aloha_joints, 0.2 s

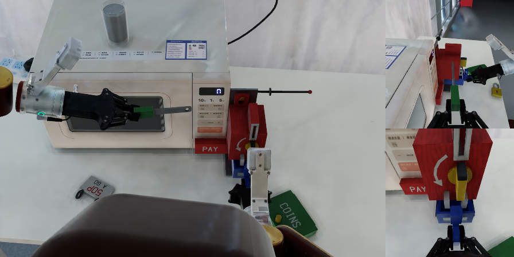R joints 23 32 -56 -104 58 17 -53, 521 -104 52, 87 7 -49, 7 -100 -1, 10. L joints -85 50 98 -63 -74 -7 -63, 554 145 239, 17 -93 -32, -98 -18 0, 14. Camera -46 -22 939, 63 5 -78, 8 -100 0
[-1.490, 0.869, 1.718, -1.098, -1.299, -0.120, -1.108, 0.20, 0.396, 0.557, -0.971, -1.812, 1.007, 0.297, -0.922, 0.14]

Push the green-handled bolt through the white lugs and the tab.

[-1.450, 0.872, 1.727, -1.122, -1.276, -0.165, -1.097, 0.00, 0.396, 0.557, -0.971, -1.812, 1.007, 0.297, -0.922, 0.00]
